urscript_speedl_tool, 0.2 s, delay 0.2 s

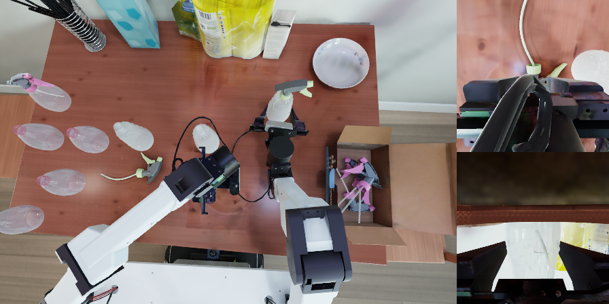R 120 665 260, 12 22 97, -99 -1 13, 71. L -104 640 41, -9 99 9, 0 -9 100, 42. Camera 713, -6 98 19, 100 6 0

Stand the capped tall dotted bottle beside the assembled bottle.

speedl(in_tool([-0.003, 0.005, 0.001, 0.00, 0.00, 0.00]), a=5) # right
rq_move(165) # right
speedl(in_tool([-0.001, 0.001, -0.002, 0.00, 0.00, 0.00]), a=5) # left
rq_move(132) # left
